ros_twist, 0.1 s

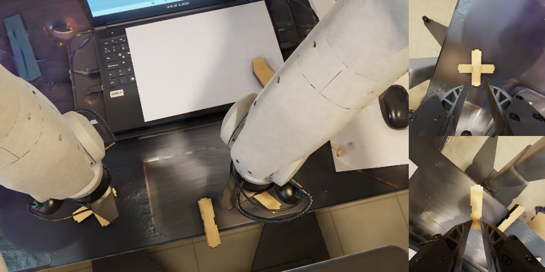R 243 -76 60, 0 -1 -100, -60 80 0, 20. L 288 186 44, 1 0 -100, 91 42 1, 35. Camera 102 39 817, 31 -7 -95, -23 -97 0

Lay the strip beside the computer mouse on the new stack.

right_twist: {linear: {x: 0.001, y: 0.039, z: -0.008}, angular: {x: -0.06, y: -0.01, z: -0.48}}
right_gripper: {position: 0.014}
left_twist: {linear: {x: 0.003, y: 0.004, z: -0.001}, angular: {x: 0.00, y: 0.00, z: 0.00}}
left_gripper: {position: 0.036}
